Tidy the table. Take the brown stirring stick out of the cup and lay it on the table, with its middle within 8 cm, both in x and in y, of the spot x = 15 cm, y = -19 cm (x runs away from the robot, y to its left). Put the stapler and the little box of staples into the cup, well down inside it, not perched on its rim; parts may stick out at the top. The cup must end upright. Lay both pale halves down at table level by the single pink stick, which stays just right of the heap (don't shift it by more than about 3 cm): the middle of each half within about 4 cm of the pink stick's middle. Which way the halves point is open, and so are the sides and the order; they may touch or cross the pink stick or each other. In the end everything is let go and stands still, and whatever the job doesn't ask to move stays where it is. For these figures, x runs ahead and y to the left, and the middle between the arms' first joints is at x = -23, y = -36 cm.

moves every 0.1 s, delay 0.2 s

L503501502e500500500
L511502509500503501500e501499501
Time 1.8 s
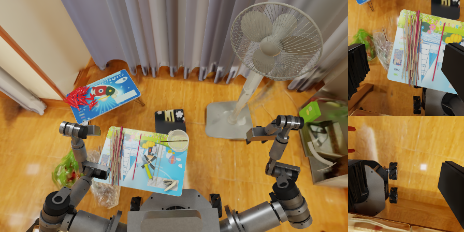C566 R603783337498600504600502505072e613766296 L389770347496596527600503504072e392762300

L524506517500508502500e503499501
L537511522500511503500e505499501
L550517522500512503500e507498501
L562526520498514502500e508498501
L572536514496515502500e510497501
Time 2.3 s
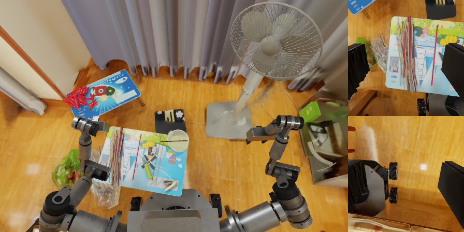C566 R603783337498600504600502505072e613766296 L402774356497596528599506492072e394762300

L577545504495514501500e511497501
L578555492493514501500e512498500
L574565481492512501500e514498499
L565571471491508501500e514498498
L554575464490504501500e515498499
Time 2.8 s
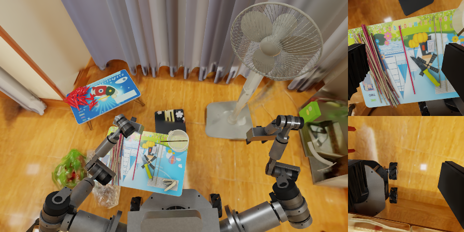C566 R603783337498600504600502505072e613766296 L448802358504598518593503463072e401760301

L541575462490501501500e515498498
L527573463491498502500e515498497
L514569467493495503500e515498497
L504562475496492503500e514499496
L496554483498491503500e513499496
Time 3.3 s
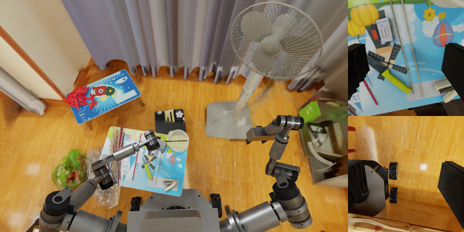C566 R603783337498600504600502505072e613766296 L469839341504600501593497463072e408759300

L492545490499492503500e512499496
L490536496501492503500e511499496
L489527500502493502500e508500497
L491518503502495501500e505500498
L494510503501497501500e504499499
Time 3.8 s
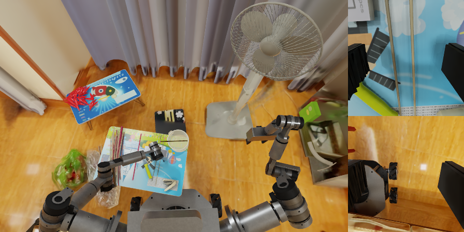C566 R603783337498600504600502505072e613766296 L468866334500600499598499480072e414759298

L497503502e503499500
hold
hold
hold
hold
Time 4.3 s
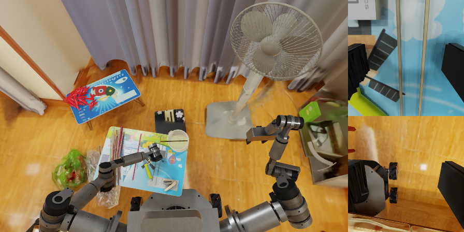C566 R603783337498600504600502505072e613766296 L466869334500600500599500483072e416759297

L500501500500500500481
L501502500500500500481
L501502500500500500495
L501502499
hold
L501502500e502496504
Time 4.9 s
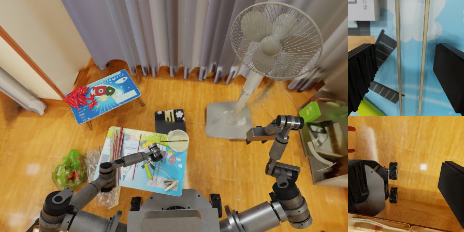C566 R603783337498600504600502505072e613766296 L466869334500600500599500483055e417759297

L501502500e503495505
L500501501
L501502500
hold
L500501500
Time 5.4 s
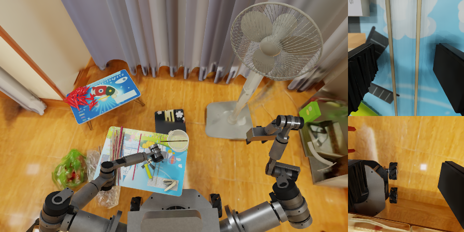C566 R603783337498600504600502505072e613766296 L467870334500600500599500483055e418758297

L501502499
L501502499
L501502500e503495504
Le503495505
L499501501
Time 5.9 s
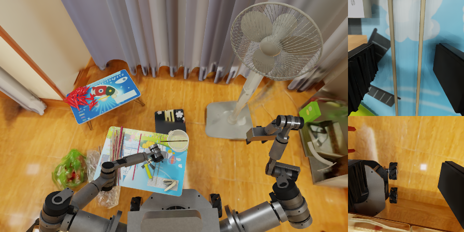C566 R603783337498600504600502505072e613766296 L468871333500600499599500483055e419758297

hold
L500501500
L500501500
L500501500
L500501501
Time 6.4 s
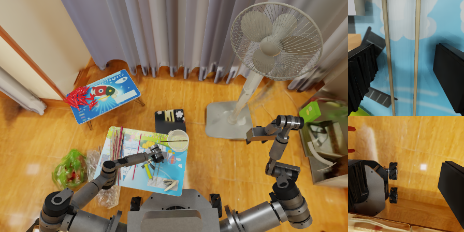C566 R603783337498600504600502505072e613766296 L468871333500600500599500483055e420757298

L500502501
Le502495504
hold
L500500500
L501499498
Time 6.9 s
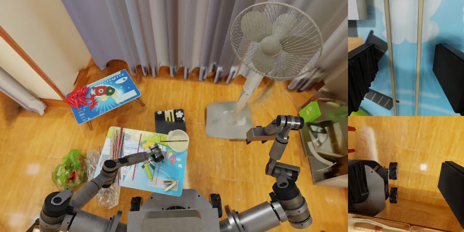C566 R603783337498600504600502505072e613766296 L468872334500600500598500482055e421756299

hold
hold
hold
hold
L500500500499500500495
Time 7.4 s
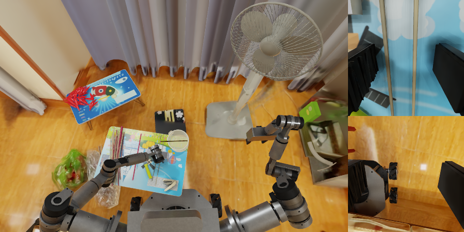C566 R603783337498600504600502505072e613766296 L469871333500600500599500483055e420755299

L500500500499500500495
L500500501500500500495
L500500500500500500495
L500500500500500500495
L500500500500500500495
L500500500500500500495
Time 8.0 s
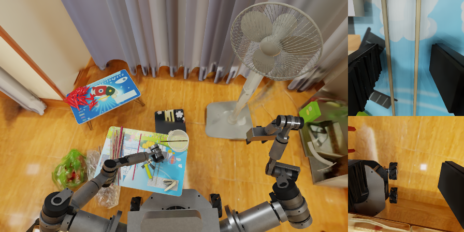C566 R603783337498600504600502505072e613766296 L468872333500600500599500483047e421755299

L500500500500500499495
L500500500500500500495
L500500500500500500495
L500500500500500500495
L499500501500500500495
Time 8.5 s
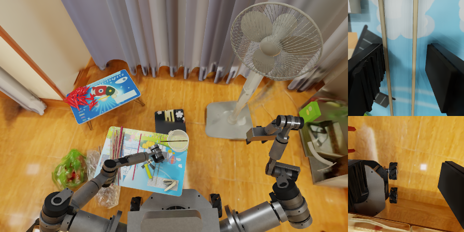C566 R603783337498600504600502505072e613766296 L469872333500600499599500483039e421755299

L502500499500501499495
L500500500500500500495
L499500500500500500495
L500500500500500500495
L500500500500500500495
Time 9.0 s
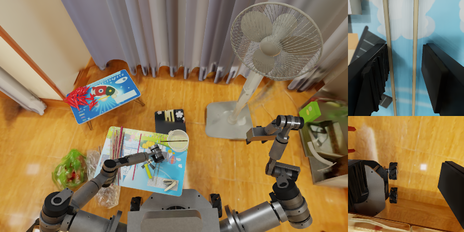C566 R603783337498600504600502505072e613766296 L469872333500600499598500482030e421755299

L500500500500500500495
L500500500500500500495
L500500500500500500495
L500500500500500500495
L500500500500500500495
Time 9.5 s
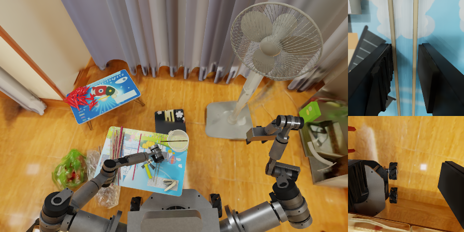C566 R603783337498600504600502505072e613766296 L469872333500600499598500482022e420755299

L500500500500500500495
hold
hold
hold
hold
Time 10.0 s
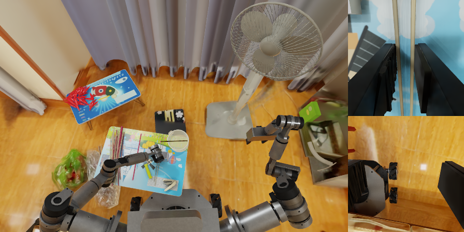C566 R603783337498600504600502505072e613766296 L469872333500600499598500482017e420755299

L500500500500500500495
L500500500500500500495
L500500500500500500495
L500500500500500500495
L500500500500500500495
L500500500500500500495
hold
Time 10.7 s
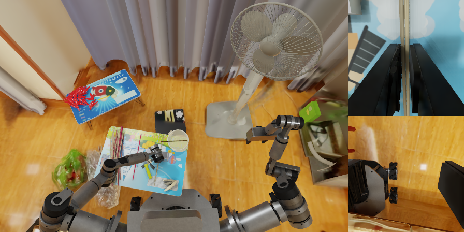C566 R603783337498600504600502505072e613766296 L469872333500600499598500483007e420755299

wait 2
L498486502500500500509
L496472502
L489471505501498500500
L482475506501496500500
L489486504
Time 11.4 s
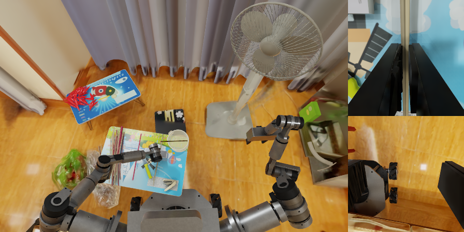C566 R603783337498600504600502505072e613766296 L467864333500600499599500483006e413753304

L498497501e497495505
hold
hold
hold
hold
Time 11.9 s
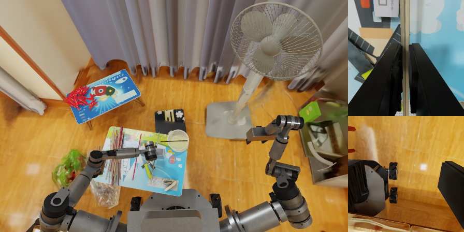C566 R603783337498600504600502505072e613766296 L463859334500600500599500486006e403751308

L480505504499500500500e483503500
L434515513499499500500e446509496
L397519519e419510489
L409514514500497501500e433505487
L460505504e471501493
L494501499
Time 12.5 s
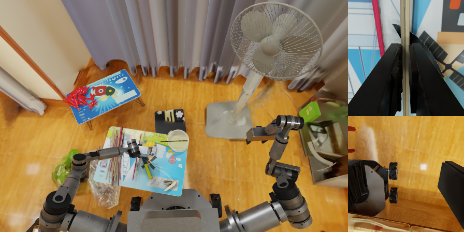C566 R603783337498600504600502505072e613766296 L433865339500600500599500487006e385753306

hold
hold
hold
L501505500
L501510500
L501511499501501500500
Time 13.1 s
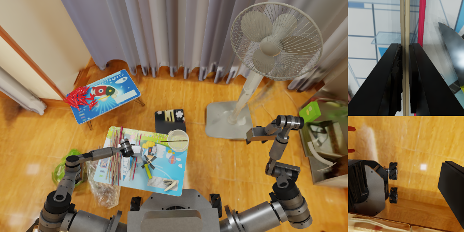C566 R603783337498600504600502505072e613766296 L428866340500600500599500488006e379754304

L502511499
L501506499500500501514
L500501499500500501510
hold
hold
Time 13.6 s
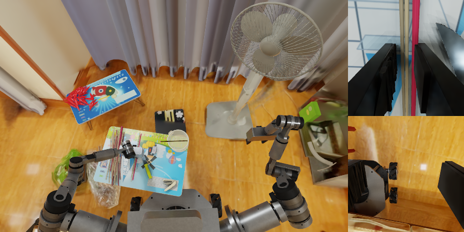C566 R603783337498600504600502505072e613766296 L429870339500600501599500487017e381755303

hold
L505488502500502500500
L510476504500505499500
L523467508501511499512
L532462511501516500512
L536460513501518499500
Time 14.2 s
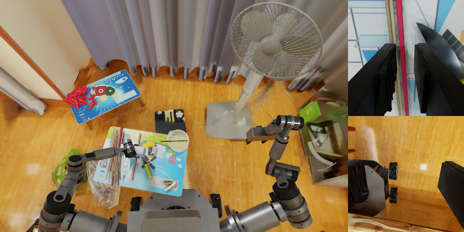C566 R603783337498600504600502505072e613766296 L433862341499600501598501479026e382752306

L535460512501518499500
L528467510501513499500
L521476508501510499500
L510488504500505500500
L503497501
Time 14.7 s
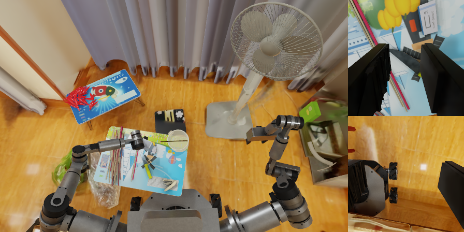C566 R603783337498600504600502505072e613766296 L448844347501600502589500454029e388744313

hold
hold
hold
L501500500500501500500e500499500
L505499501500505500500e504498502
L509499501499510500500e509496503
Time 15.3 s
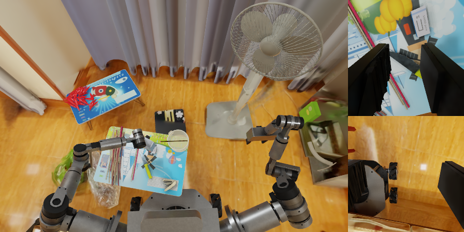C566 R603783337498600504600502505072e613766296 L450842347501600502587500451029e390743315

L514497502499513499500e514493505
L517496503499516499500e518491505
L519495504499518500500e522490505
L522493506500519500500e524489505
L523491507501521499500e524487505
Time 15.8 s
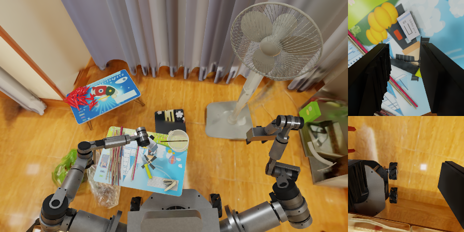C566 R603783337498600504600502505072e613766296 L456841348502600499573498432029e396740317

L523490508501521499500e523487504
L522489510501519499500e523487503
L522489509502518498500e521487502
L519489509502516499500e518488501
L516490508502513499500e517490500
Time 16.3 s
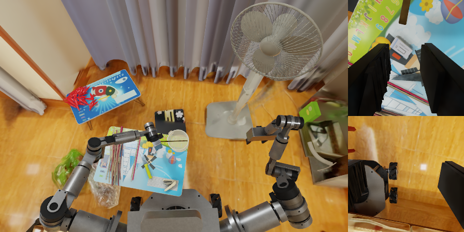C566 R603783337498600504600502505072e613766296 L468836352503600499542498409029e409734319

L513492506502509499500e511492500
L507495504501505500500e507496500
L503498502e503498500
hold
hold
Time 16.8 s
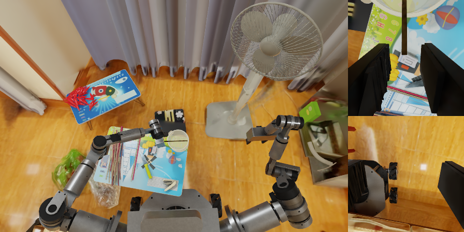C566 R603783337498600504600502505072e613766296 L474833355505600501525500403029e415730320

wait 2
L502505500500501500495
L503510501500501500495
L503512500500500500495
L503513500
L503512501
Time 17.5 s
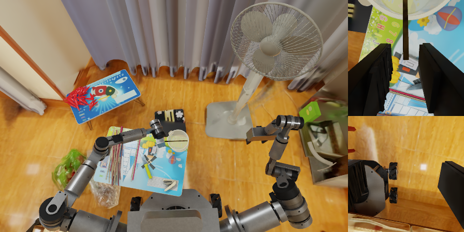C566 R603783337498600504600502505072e613766296 L475836356505600502524500403023e419731318

L503512501
L503512500
L504512500
L503507500
hold
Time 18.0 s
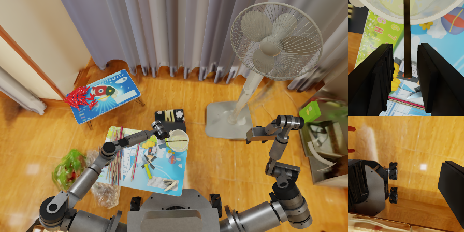C566 R603783337498600504600502505072e613766296 L477842357505600502524500403022e424735314

L500500499500501500495
L500500500500501500495
L500500500500500500494
L500500499500500500495
L499499501500500500495
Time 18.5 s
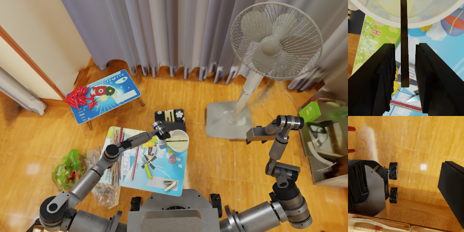C566 R603783337498600504600502505072e613766296 L477843356505600501523500403017e427737312

L500500500500500500495
L500500500500500500495
L500500500500500500495
L500500500500500500495
hold
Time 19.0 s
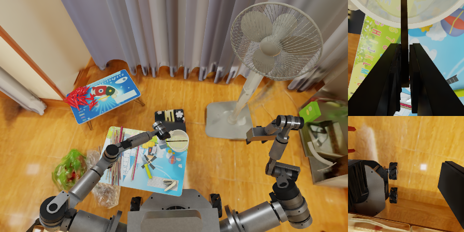C566 R603783337498600504600502505072e613766296 L478843356505600501523500403006e427736312

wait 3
L496493499500500500507
L492485498
L489482500
L489483499
L489485498501497498500
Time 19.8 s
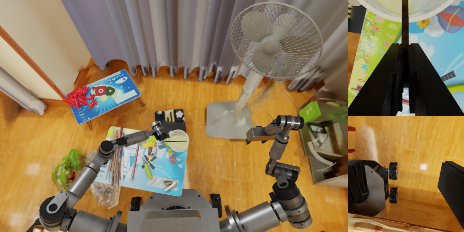C566 R603783337498600504600502505072e613766296 L476839355505600501523500403005e420734316

L490487497503494497500
L488488493505490496500e464486513
L487488490506486494500e459487511
L486488490506485493500
L485489491506485493500
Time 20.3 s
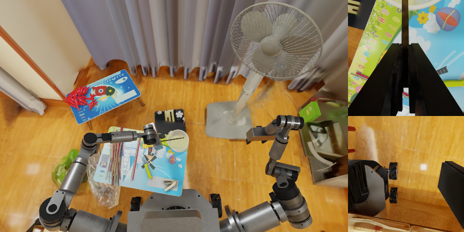C566 R603783337498600504600502505072e613766296 L470831352510599508536504407005e403728322

L486489489506485494500
L486489489507485494500
L486489488507485493500
L486489488506485493500
L487489488506485493500
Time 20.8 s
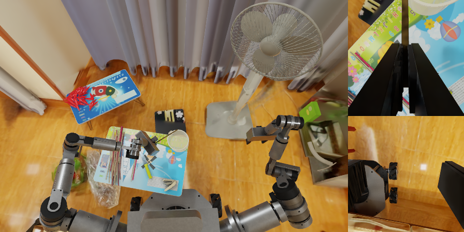C566 R603783337498600504600502505072e613766296 L464825346518595526563509423005e384728322

L487490487506485493500
L487490487506485493500
L487490488506485493500
L491493490504488495500
L494495492502492497500
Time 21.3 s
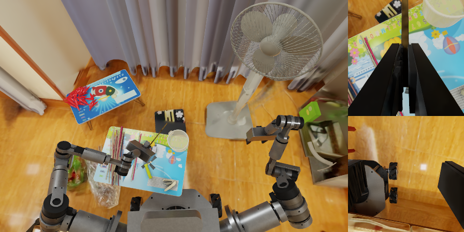C566 R603783337498600504600502505072e613766296 L457818340519588543585508447005e373736315

L497497496501496498500e496512491
Le497509493
hold
hold
hold
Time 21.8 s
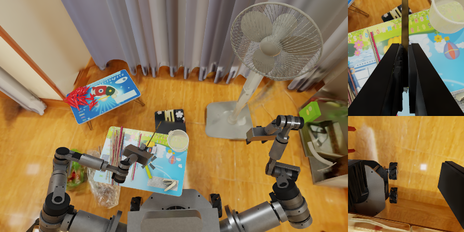C566 R603783337498600504600502505072e613766296 L454816338518586548590505457005e370742310

hold
L500504499500499500500e502502500
L501513497499495500500e508507498
L501525495497490500500e515513496
L501536492497486500500e522518493
L502543489497483501500e528522490
L503546484498481501500e532525486
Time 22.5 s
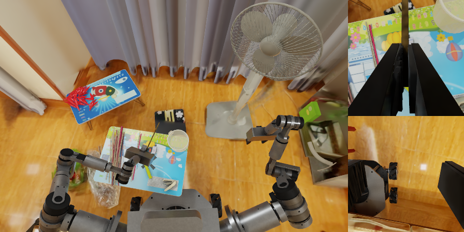C566 R603783337498600504600502505072e613766296 L454826336511587548595504470005e377747308

L504547481500480500500e535526482
L505545478501480499500e536525478
L506540476503480499500e537523475
L507534476505480498500e538521473
L509527477506482497500e536517472
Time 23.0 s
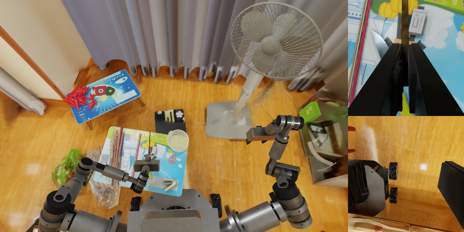C566 R603783337498600504600502505072e613766296 L456850327492587550599503510005e395759299

L510520479507484497500e533514473
L511514482507486496500e530510474
L510509485506489496500e523507478
L507505490505492497500e517505484
L505502494503496499500e510502490
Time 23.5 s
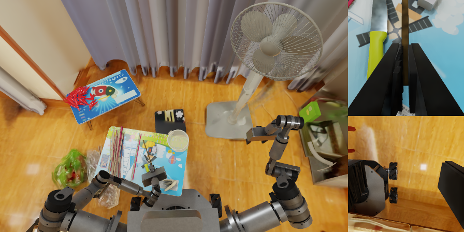C566 R603783337498600504600502505072e613766296 L460860318482581556592495538005e411767288

L502501498e504501496
hold
hold
hold
hold
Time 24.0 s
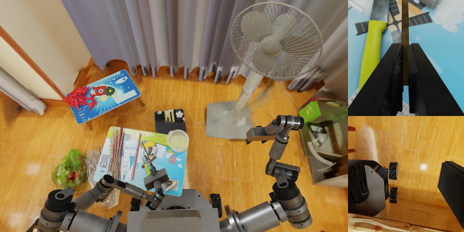C566 R603783337498600504600502505072e613766296 L462861316480579558590492543005e416768283

L499504499
L500509499
L500511500
L500510500
L500510499499500499500
L500510499
L499506500500500500514
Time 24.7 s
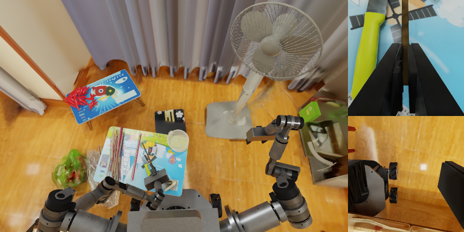C566 R603783337498600504600502505072e613766296 L462866316480579558590491542005e417768281

L499501500500500500511e500503494
Le499502495
hold
hold
hold
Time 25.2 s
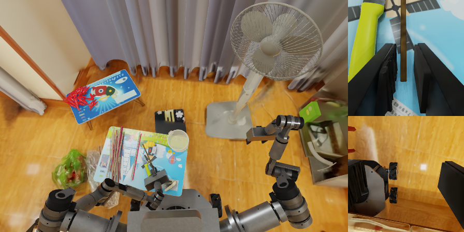C566 R603783337498600504600502505072e613766296 L462868316481580557590491543016e416769280

L500489500
L500478500
L497470500499502501500
L493464500498505501500
L488467499495510500531
L483472498493513501531
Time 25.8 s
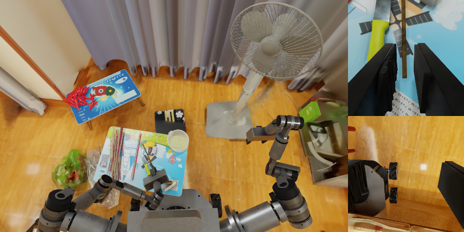C566 R603783337498600504600502505072e613766296 L461857315481580557591493540016e411768285

L479473499494514502506
L480472498494514501500
L480473498494513501500
L481473498494513501500
L485479500495510501500
